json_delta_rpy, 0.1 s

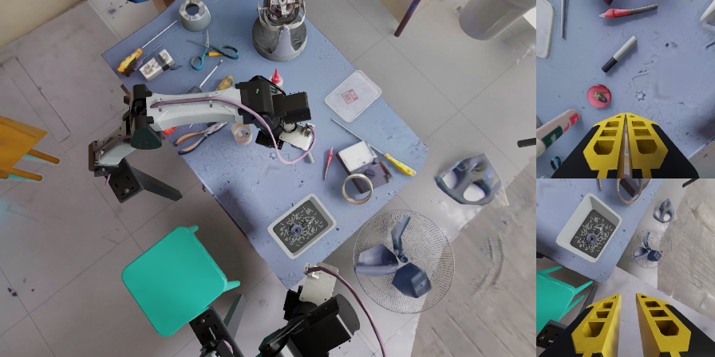R 299 -294 227, 42 2 -91, 60 -76 25, 18. L 459 80 109, 19 -9 -98, -79 -60 -10, 1. Camera 279 -132 903, 11 16 -98, 83 -56 0

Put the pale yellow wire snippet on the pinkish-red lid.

{"left": {"position": {"x": 5.9, "y": 4.8, "z": 0.2}, "rotation": {"roll": 0.6, "pitch": -0.7, "yaw": -4.0}, "grip": 0.00}}
